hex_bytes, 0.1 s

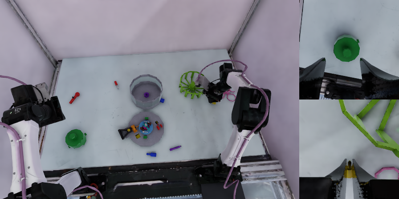R 322 893 497, -35 93 12, 37 2 93, 4. L -408 711 311, -15 86 48, 95 -1 32, 55. Camera 923, -1 87 49, 100 1 0

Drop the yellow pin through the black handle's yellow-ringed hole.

83380775A80C801815FFF800800800800800800565
